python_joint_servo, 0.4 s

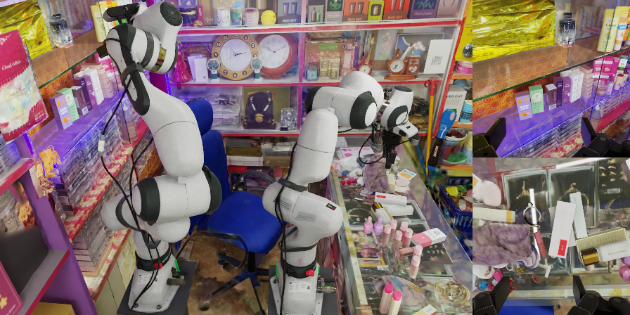R joints -32 22 -7 -103 8 128 51, 528 -647 231, 8 0 -100, -99 7 -8, 76. L joints 39 -70 -16 -125 15 116 -30, 270 367 802, 51 76 -40, 83 -56 0, 89. Camera -889 -178 1111, 85 11 -52, 10 -99 -5
right.servo_j([-0.555, 0.380, -0.124, -1.804, 0.139, 2.241, 0.888])
right.gripper.move(0.076)
left.servo_j([0.683, -1.215, -0.273, -2.190, 0.267, 2.019, -0.528])
left.gripper.move(0.089)

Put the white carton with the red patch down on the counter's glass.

right.servo_j([-0.577, 0.602, -0.170, -1.722, 0.144, 2.307, 1.007])
